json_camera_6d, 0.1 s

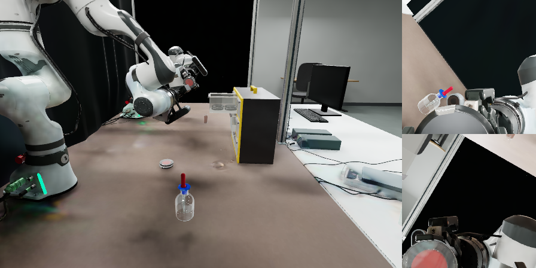R -96 -189 1059, 27 -28 92, -82 43 37, 80. L -55 -261 1123, 10 46 -88, -60 -68 -42, 62. Camera 462, 1 -95 -32
{"right": {"position": [-0.096, -0.189, 1.059], "rotation": [0.504, 0.857, 0.107, -0.820, 0.435, 0.373], "gripper": 0.080}, "left": {"position": [-0.055, -0.261, 1.123], "rotation": [0.793, -0.572, -0.210, -0.601, -0.680, -0.420], "gripper": 0.062}}

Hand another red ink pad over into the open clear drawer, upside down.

{"right": {"position": [-0.103, -0.165, 1.048], "rotation": [0.466, 0.885, -0.022, -0.843, 0.451, 0.292], "gripper": 0.080}, "left": {"position": [-0.039, -0.261, 1.120], "rotation": [0.776, -0.559, -0.291, -0.622, -0.606, -0.496], "gripper": 0.021}}
